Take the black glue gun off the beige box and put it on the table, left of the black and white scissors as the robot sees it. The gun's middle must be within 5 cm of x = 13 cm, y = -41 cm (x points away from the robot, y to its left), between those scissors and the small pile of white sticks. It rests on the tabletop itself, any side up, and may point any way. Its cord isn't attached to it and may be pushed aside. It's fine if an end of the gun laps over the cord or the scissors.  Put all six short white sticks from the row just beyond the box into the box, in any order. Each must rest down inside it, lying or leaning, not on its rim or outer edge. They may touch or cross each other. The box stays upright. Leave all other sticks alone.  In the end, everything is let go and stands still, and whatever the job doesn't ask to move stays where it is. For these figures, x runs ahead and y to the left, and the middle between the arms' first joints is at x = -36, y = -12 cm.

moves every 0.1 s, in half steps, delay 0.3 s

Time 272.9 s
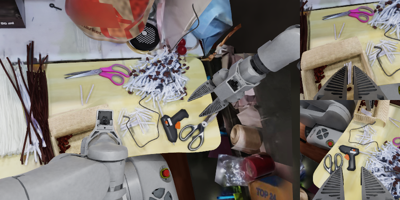C568 R584676302473594478439501579054e625567245 L506688277498596529600501505016e457546221

L470492571502494501500e502522507
L471500567500494500500e504530509
L462510562500494500500
L465512565500496500500
L470510562500496500500
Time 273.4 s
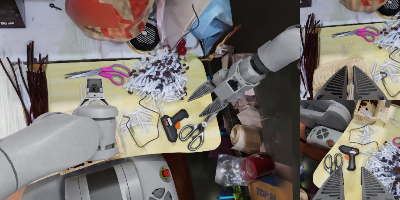C568 R584676302473594478439501579054e625567245 L498682294496595531599501511016e458545221

L477530552499496502500
L483544539e526558511
L489546524500498500500e518556509
L490548506
L495540503
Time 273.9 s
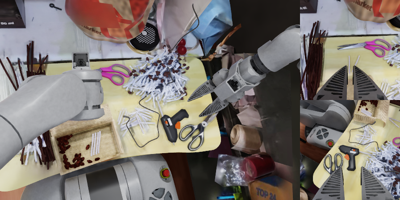C568 R584676302473594478439501579054e625567245 L491685310494595531599501516016e464553224

L498534501
L498528501
L498520499499500502500
L496516499
L496514501
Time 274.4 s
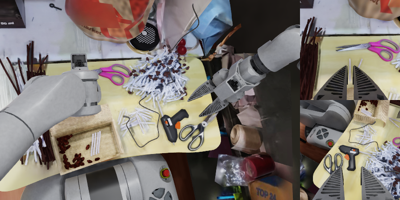C568 R584676302473594478439501579054e625567245 L489695313495595531598500518016e468563225

L496514501
L496514499
L496512501
L496512501
L498508499
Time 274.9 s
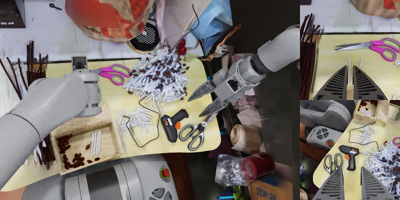C568 R584676302473594478439501579054e625567245 L489698312494595531598500518016e470565225

L496506499
L496502501
L496502501
hold
Le492504500
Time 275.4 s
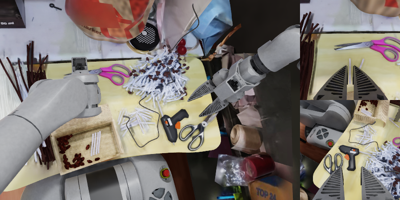C568 R584676302473594478439501579054e625567245 L489700313494595531598500518016e470567225

Le490504499
L495502496
hold
hold
L498498501500498500484
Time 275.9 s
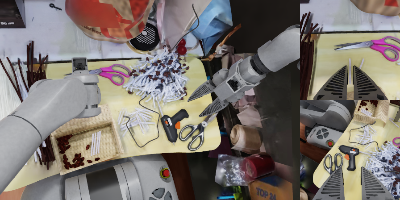C568 R584676302473594478439501579054e625567245 L489700313494595531598501517016e470567225

L498498501500498500484
L500500500
hold
hold
L498454508502502501497
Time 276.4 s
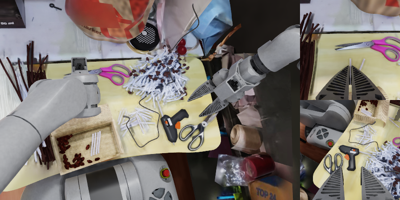C568 R584676302473594478439501579054e625567245 L489700313494595531598501518003e469566225

L492410514502504501497
L501386502502506501497
L510392480500506500497
L524428459501506498497
L526462451502506499497e445466481
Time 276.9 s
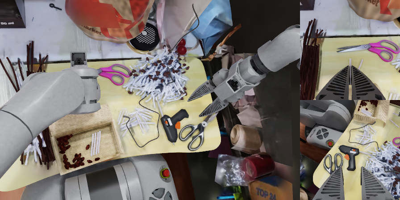C568 R584676302473594478439501579054e625567245 L489688312494595531599501515003e464560224

L531482440e455478483
L529490440502504501497
L532492438
L532494436500504500497
L532496436500504500497
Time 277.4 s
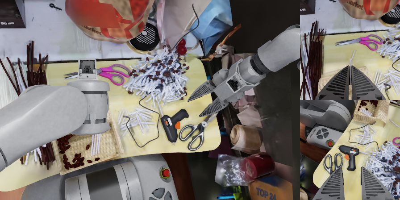C568 R584676302473594478439501579054e625567245 L495678301496595531599501511003e454550221

L533498434500504500497e498472493
L533500434500504500497e505468495
L533512449502506499497
L529534454501506498497
L524544457500506500497e522506510
